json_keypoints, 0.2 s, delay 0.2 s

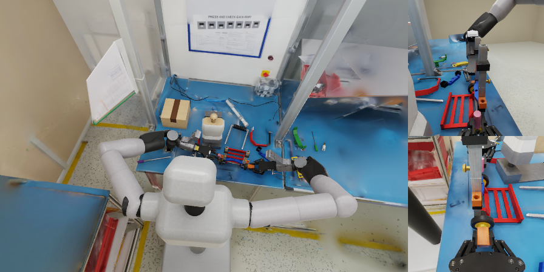R 324 -274 29, 12 85 -52, 99 -15 -2, 22. L 355 -79 73, -16 -95 -28, -98 17 -1, 13. Camera -199 -34 1173, 52 3 -85, 7 -100 1
{"right": {"points": [309.6, -375.4, 91.2, 303.6, -270.5, 29.5, 344.9, -277.0, 28.8]}, "left": {"points": [374.4, 34.1, 106.2, 338.6, -76.6, 72.5, 371.0, -82.3, 72.8]}}

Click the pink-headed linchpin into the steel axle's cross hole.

{"right": {"points": [309.7, -375.4, 91.3, 314.3, -272.2, 29.3, 334.1, -275.3, 29.0]}, "left": {"points": [374.8, 34.1, 101.7, 344.9, -77.5, 67.7, 364.6, -81.0, 67.9]}}
